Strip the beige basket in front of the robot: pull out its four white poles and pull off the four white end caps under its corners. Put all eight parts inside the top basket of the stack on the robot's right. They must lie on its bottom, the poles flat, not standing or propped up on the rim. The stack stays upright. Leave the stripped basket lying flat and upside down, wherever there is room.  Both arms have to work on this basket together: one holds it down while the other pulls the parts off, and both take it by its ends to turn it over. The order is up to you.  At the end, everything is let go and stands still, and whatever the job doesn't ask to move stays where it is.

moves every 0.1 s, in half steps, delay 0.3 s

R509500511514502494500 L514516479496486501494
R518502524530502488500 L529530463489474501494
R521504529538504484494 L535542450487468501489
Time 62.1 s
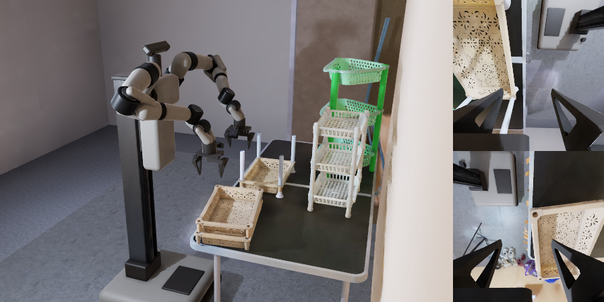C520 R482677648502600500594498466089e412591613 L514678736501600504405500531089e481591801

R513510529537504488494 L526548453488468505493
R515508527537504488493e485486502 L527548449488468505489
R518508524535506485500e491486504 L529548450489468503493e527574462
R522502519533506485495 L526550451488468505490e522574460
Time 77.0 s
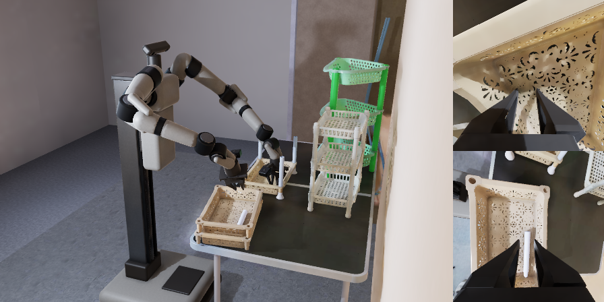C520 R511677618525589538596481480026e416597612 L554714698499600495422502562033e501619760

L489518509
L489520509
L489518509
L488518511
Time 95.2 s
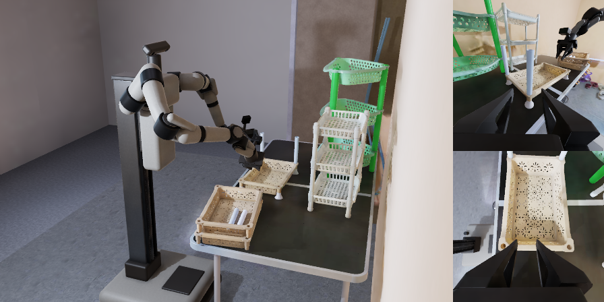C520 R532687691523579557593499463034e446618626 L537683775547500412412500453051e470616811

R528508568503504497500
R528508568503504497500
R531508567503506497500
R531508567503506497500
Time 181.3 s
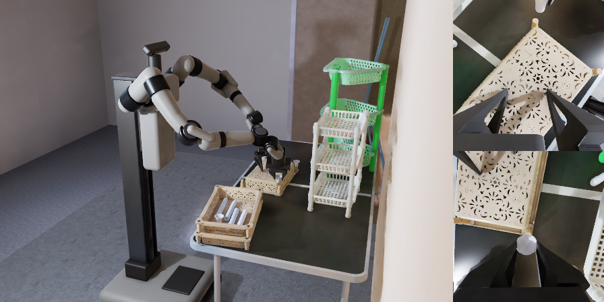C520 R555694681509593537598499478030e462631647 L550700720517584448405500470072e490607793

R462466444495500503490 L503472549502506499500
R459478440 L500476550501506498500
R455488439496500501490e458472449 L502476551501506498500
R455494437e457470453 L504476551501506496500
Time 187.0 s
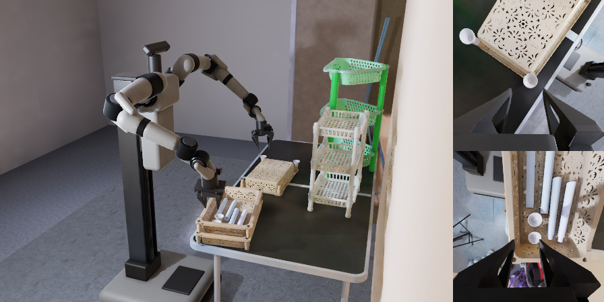C520 R485684595504598520598500480043e405596611 L547694771509591459402500480058e476590806

R499484504
R499486504
R499490504
R499494502
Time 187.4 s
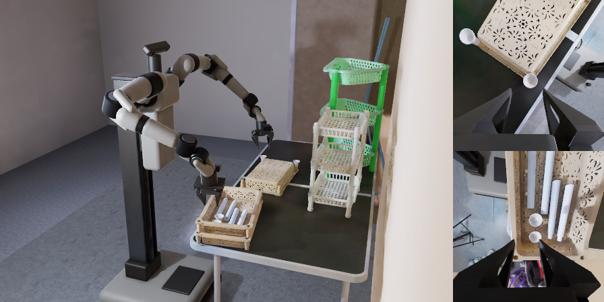C520 R485682596504598520598500480043e404594611 L547694771509591459402500480058e476590806

R501496502
R501496502
R501496502
R501496502
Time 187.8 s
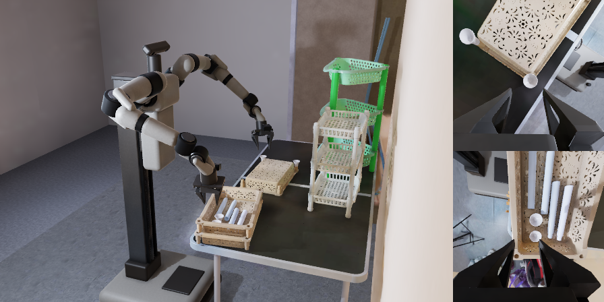C520 R484681596504598520598500480043e404593611 L547694771509591459402500480058e476590806

hold
hold
hold
hold
R511500526505502497500
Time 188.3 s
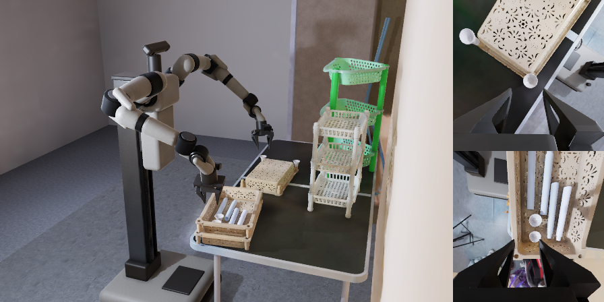C520 R485681596505598520598500480043e404593611 L547694771509591459402500480058e476590806

R525502553507506496500
R535504568508506494500
R539502569508504494500
R537502567508504494500
R539500567508506494500
R539502567508506492500
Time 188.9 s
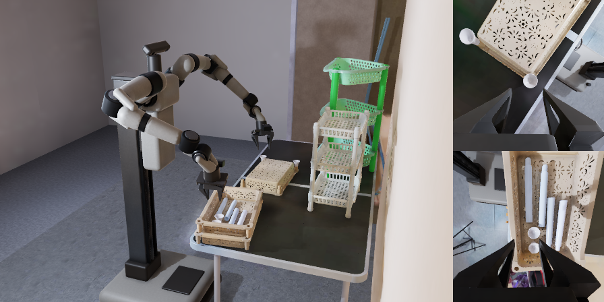C520 R488681606506597524597500476043e405593611 L547694771509591459402500480058e476590806

R539502567508506492500
R537502567508506494505
R539502569508506494505
R541500570508504492500
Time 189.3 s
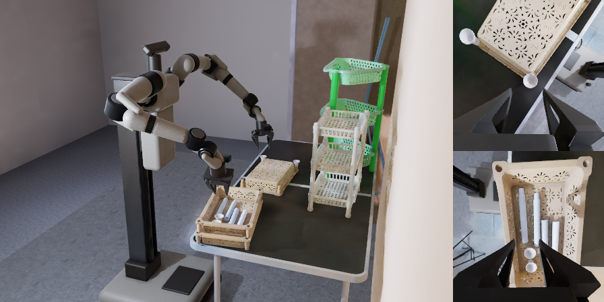C520 R494682619510595529596499472043e407596611 L547694771509591459402500480058e476590806

R539500569508504492500
R537502569508506494500
R539502569508506494500
R540500572510506493500
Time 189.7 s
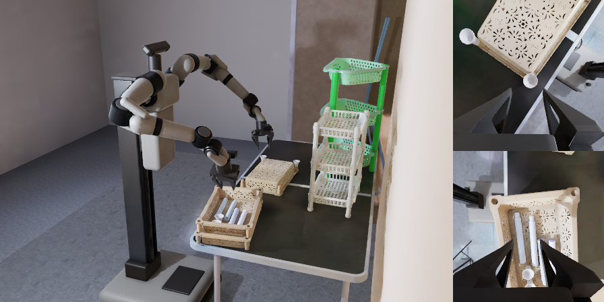C520 R501682632514593534595498468047e410601611 L547694771509591459402500480058e476590806

R538500571510506493500
R536502571508506494500
R536504571508506494500
R536502572510504494500
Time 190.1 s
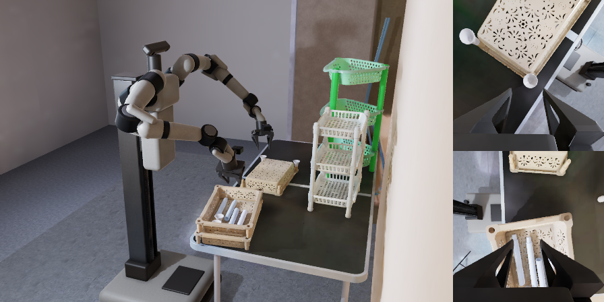C520 R507683644518591538593497463047e415607611 L547694771509591459402500480058e476590806

R536504572510506494500
R534506572510506494505
R534506572510506494505
R534506572510506494500
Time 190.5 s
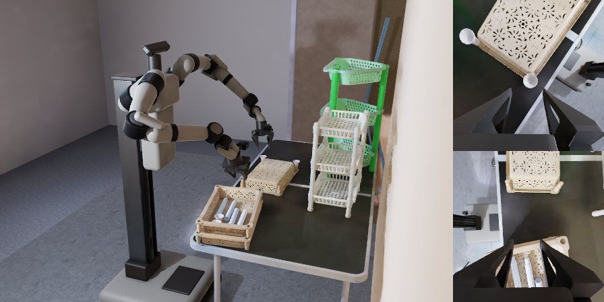C520 R514683657523588542591496459047e421613613 L547694771509591459402500480058e476590806

R534506572510506494500
R533508567509508496500
R533508567509508496500
R534506570509508496500
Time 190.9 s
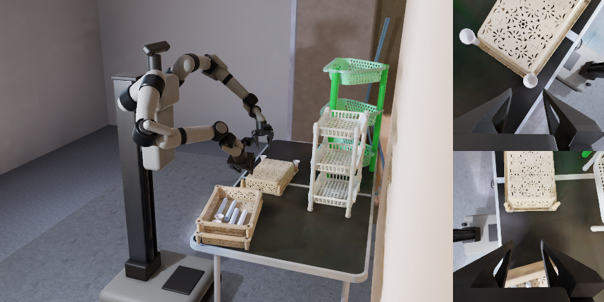C520 R520683671527584546590495456051e428621617 L547694771509591459402500480058e476590806

R532508569509506496500
R535508568510506494500
R535508566508508494500
R533508567507508496505
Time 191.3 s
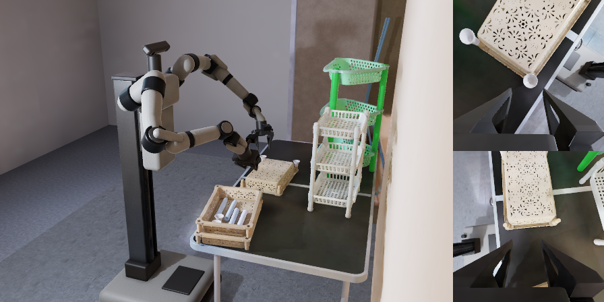C520 R526683684531581550587496451051e435629622 L547694771509591459402500480058e476590806

R535506568507508496505
R535504566508508494500
R535506566508508494500
R533508567509508496500
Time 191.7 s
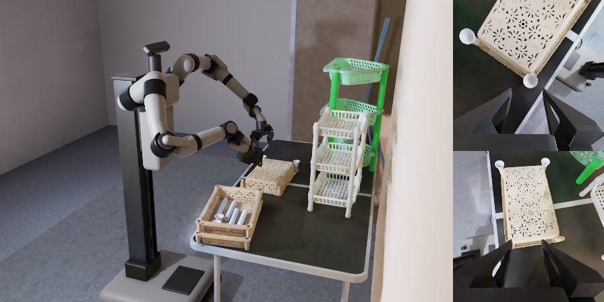C520 R532684697535577553585497448053e441637630 L547694771509591459402500480058e476590806

R535506568507508496500
R535504568507508496500
R535504568508508494500
R533506566508508494500
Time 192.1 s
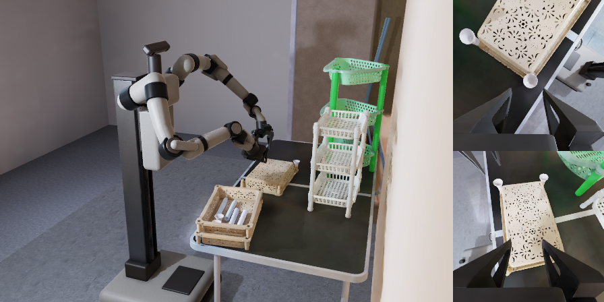C520 R539685710540573556583498444055e447643640 L547694771509591459402500480058e476590806

R533510566507506496500
R533516566507504496500
R533522561505504495500
R526536555502504499505
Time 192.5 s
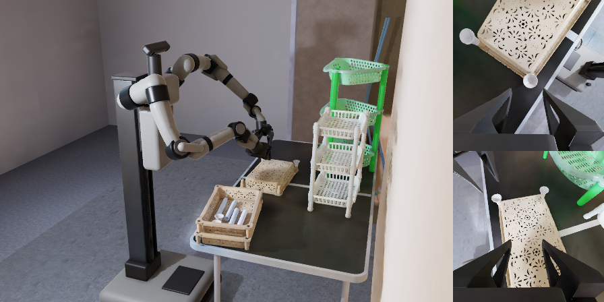C520 R545686723544569558580499440055e452648650 L547694771509591459402500480058e476590806

R524540548501502498505
R518524532
R513522520
R511526513
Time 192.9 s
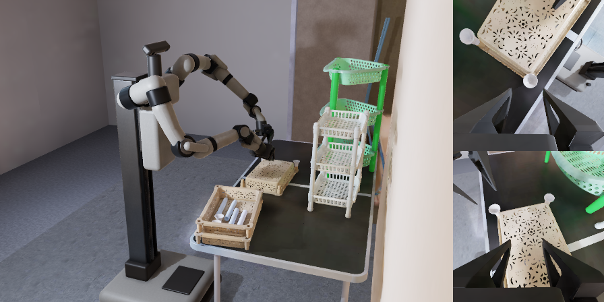C520 R550692734545567559579500439057e456649660 L547694771509591459402500480058e476590806

R506526508
R503522503
R506520502
R504516501
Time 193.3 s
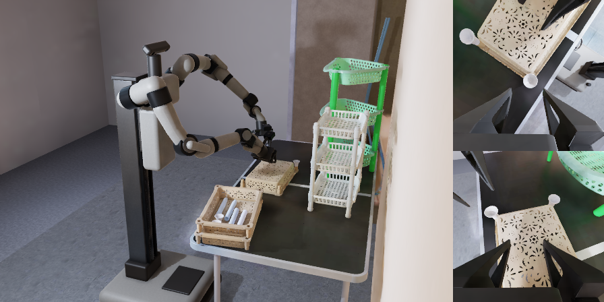C520 R552696738545567559579500439058e458650665 L547694771509591459402500480058e476590806

R504518499
R507514498
R505514497
R505512497
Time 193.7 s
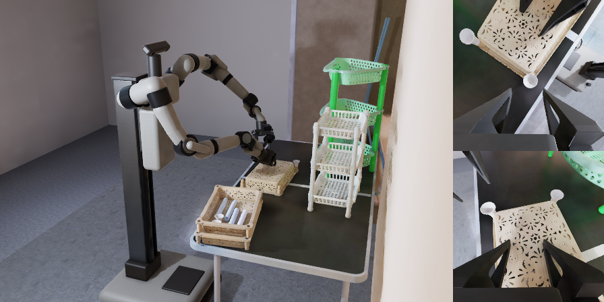C520 R552700738545567559579500439058e457650666 L547694771509591459402500480058e476590806

R507514496
R507516491
R505520491
R503522488
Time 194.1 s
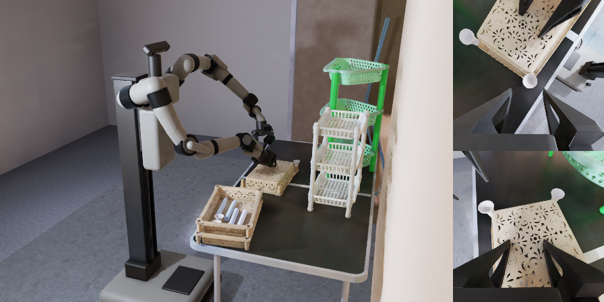C520 R553701739546566559579499439059e458650667 L547694771509591459402500480058e476590806

R501520490
R499520489
R499520489
R497520489
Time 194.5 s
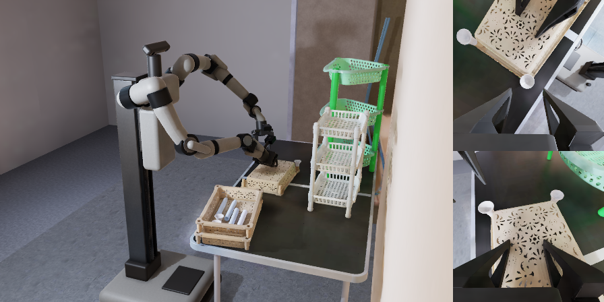C520 R554701739547565560579499439059e458650668 L547694771509591459402500480058e476590806

R497520489
R497520489
R497518489
R497518489
R496518491
R496518491
R494518490
R494518490
R494518490
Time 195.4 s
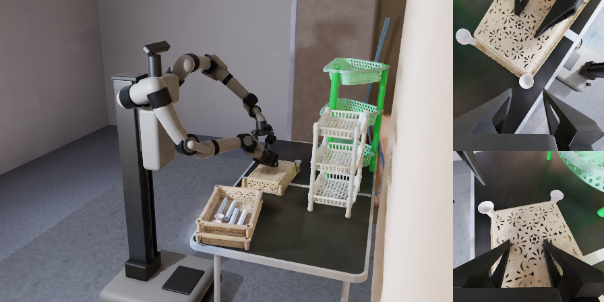C520 R555701739547565560579499439059e458650668 L547694771509591459402500480058e477590806

R494518490 L503524497
R494518490 L508546492
R494518490 L506540493
R494518490 L499536496
R494516490 L505532495
R494516490 L509522498
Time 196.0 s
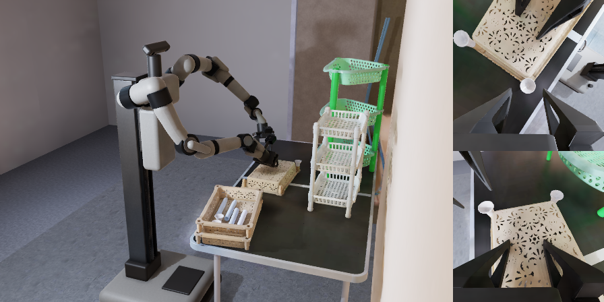C520 R555701739547565560579499439059e458650668 L548698769509590458402500480058e478593805

R494518490 L500526494
R494518490 L501524496
R494518490 L502524499
R494518490 L500516500502500501460
